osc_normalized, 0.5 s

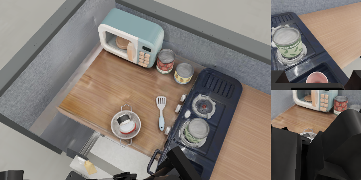R 187 -195 57, 73 -46 -51, -51 -86 5, 40. Camera 64 -106 757, 37 20 -91, 48 -88 0

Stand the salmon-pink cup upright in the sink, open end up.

[-0.002, -0.001, 0.000, 0.001, 0.004, -0.001, 1.00]
